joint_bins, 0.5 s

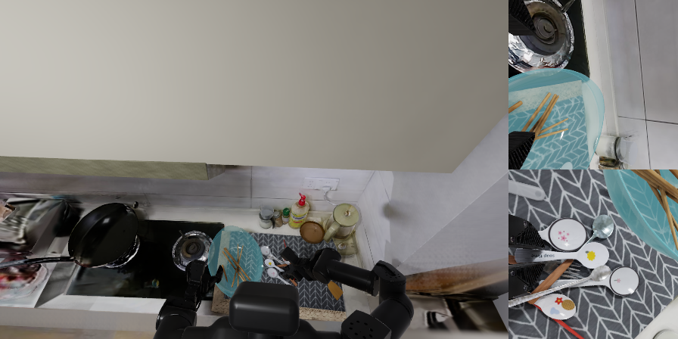R joints -57 -48 96 -97 -62 34 -4, 401 -131 41, 25 36 -90, 82 -57 0, 16. L joints 33 13 2 -139 8 45 -2, 376 231 182, 81 -11 -57, -16 -99 -3, 105. Camera -79 31 1390, 65 1 -76, 3 -100 2

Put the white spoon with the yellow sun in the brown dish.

110 109 124 93 117 148 128 0 128 128 128 128 128 128 128 255
